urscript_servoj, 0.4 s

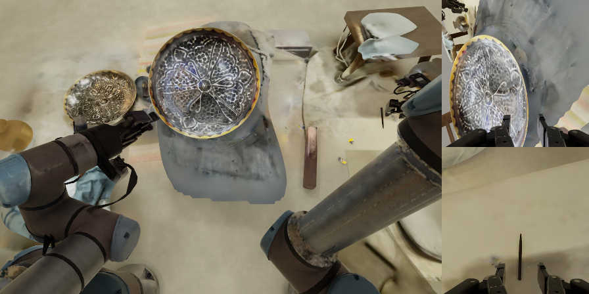R joints 41 -66 109 -150 -77 -33, 554 -609 72, 36 -8 -93, 24 97 0, 43. L joints 73 -112 155 -192 -106 -58, 400 190 252, 71 -50 -49, -15 57 -81, 36. Camera 71 4 750, 46 1 -89, 1 -100 0
servoj([0.7087, -1.1583, 1.9037, -2.6177, -1.3505, -0.5845]) # right
rq_move(130) # right
servoj([1.2664, -1.9567, 2.7031, -3.3527, -1.8478, -1.0057]) # left
rq_move(150) # left

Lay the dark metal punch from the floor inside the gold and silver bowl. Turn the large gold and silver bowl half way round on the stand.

servoj([0.7142, -1.1246, 1.8961, -2.6469, -1.3525, -0.5787]) # right
rq_move(132) # right
servoj([1.2649, -1.9567, 2.7031, -3.3511, -1.8463, -1.0069]) # left
